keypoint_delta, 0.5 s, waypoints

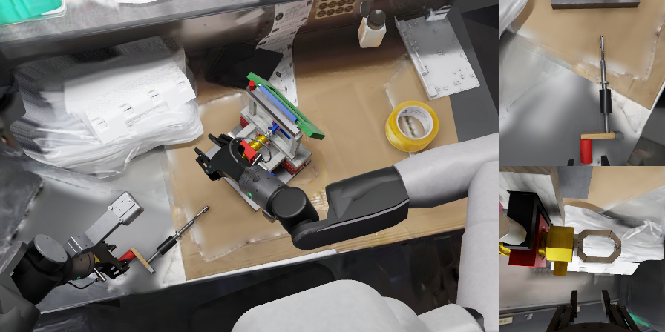R -82 925 336, -62 46 63, -70 4 -72, 30. L -266 1023 137, 20 96 20, 69 0 -72, 36. Camera 1099, 0 95 30, 100 0 0

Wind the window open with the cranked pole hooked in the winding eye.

R508506542495464513506486519 L500500500496500503503500497
